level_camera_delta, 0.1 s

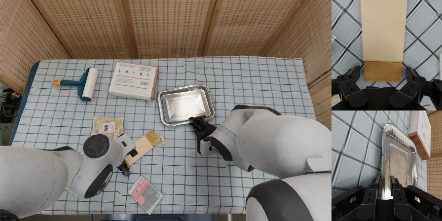R 129 842 284, -49 60 63, -13 -76 63, 17. L -182 859 111, 0 100 0, 63 0 -78, 82. Camera 870, 1 93 37, 100 -1 0

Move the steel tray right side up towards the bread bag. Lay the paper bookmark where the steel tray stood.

R500500501500500502483 L500499499500500500474
